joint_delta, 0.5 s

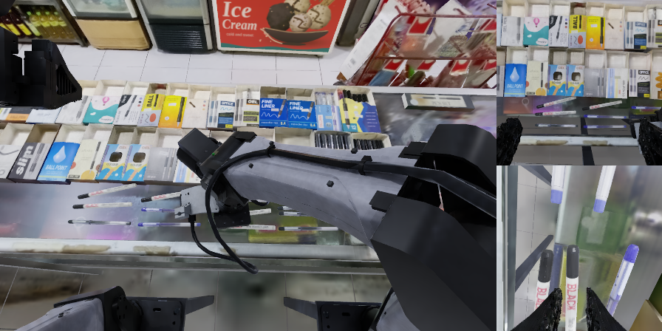R joints 52 109 68 -44 -4 -48, 209 52 26, 0 10 -99, 99 17 2, 22. L joints 13 76 100 -85 7 10, 270 273 330, 49 0 -87, 0 -100 0, 94. Camera 57 7 558, 45 1 -89, 2 -100 0

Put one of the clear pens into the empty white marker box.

R499502498509502511499
